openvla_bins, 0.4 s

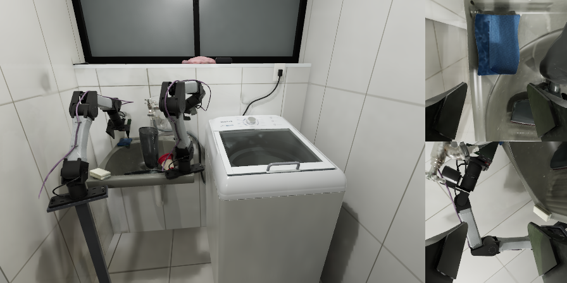R -244 -161 1137, -78 35 52, 31 94 -18, 86. L -593 -35 1314, -7 58 81, 99 -3 10, 87. Camera 535, 0 -93 -38

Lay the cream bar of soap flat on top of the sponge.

128 128 128 128 128 128 254 136 146 86 130 102 120 255
